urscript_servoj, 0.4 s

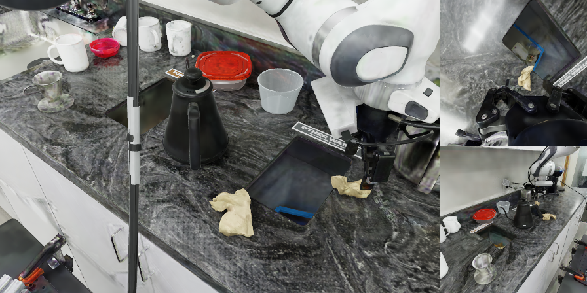R joints -13 31 -16 -97 10 127 16, 609 -296 71, 0 0 -100, 75 66 -1, 88. Camera 65 -401 560, 59 47 -66, 62 -78 0
servoj([-0.2199, 0.5452, -0.2713, -1.6872, 0.1817, 2.2185, 0.2747])
rq_move(0)

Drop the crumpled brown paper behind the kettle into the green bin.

servoj([-0.2363, 0.5538, -0.2657, -1.6755, 0.1902, 2.2134, 0.2679])
